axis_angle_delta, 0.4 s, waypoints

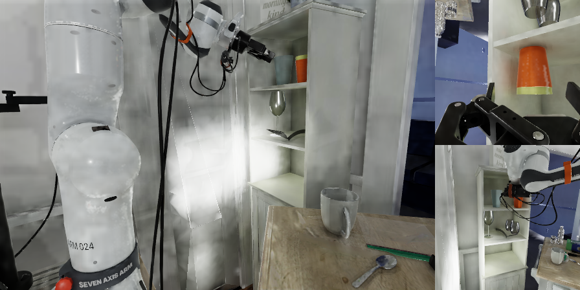R 663 184 530, 66 -56 -50, 66 76 1, 89. Camera -18 -439 388, 53 82 -20, 83 -55 -5

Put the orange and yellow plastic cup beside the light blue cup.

done
